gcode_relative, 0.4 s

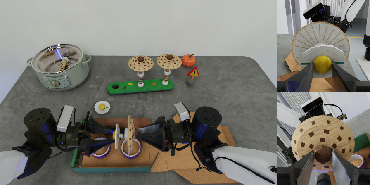R 277 -38 182, -1 100 -1, 84 0 -54, 26. L 272 43 178, 2 -100 -4, -100 -2 5, 26. Camera 73 -34 605, 65 0 -76, 0 -100 0

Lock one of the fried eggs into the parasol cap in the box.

T1 G91 G1 X1.8 Y0.2 Z-2.8 A-0.3 B32.4 C0.2 S0.0
T2 G91 G1 X0.5 Y1.0 Z-0.4 A-0.2 B0.0 C0.4 S0.0
